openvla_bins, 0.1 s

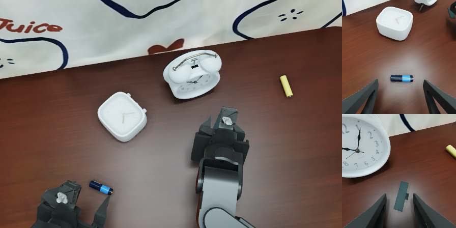R 103 19 732, 13 -61 78, 99 16 -4, 40. L -154 152 659, 28 -46 84, 93 36 -11, 69. Camera 739, 0 -30 -96

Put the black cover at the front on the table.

129 127 132 128 128 128 107 128 128 128 128 128 128 177
